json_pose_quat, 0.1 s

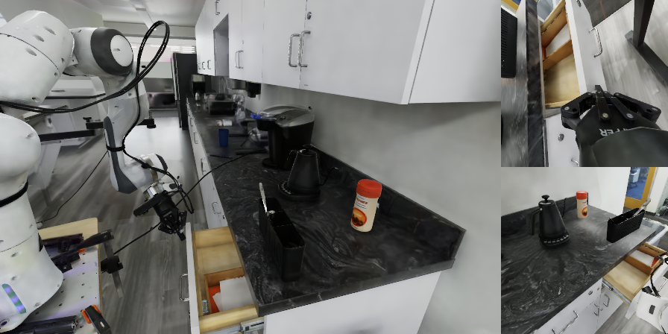R 389 192 124, 25 -61 -75, -72 40 -57, 0. Camera 202 -582 710, 49 79 -37, 85 -53 2
{"arm": {"position": [0.389, 0.192, 0.124], "rotation": [0.026, 0.418, -0.836, 0.354], "gripper": 0.000}}

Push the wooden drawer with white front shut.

{"arm": {"position": [0.443, 0.183, 0.126], "rotation": [-0.022, 0.425, -0.814, 0.395]}}
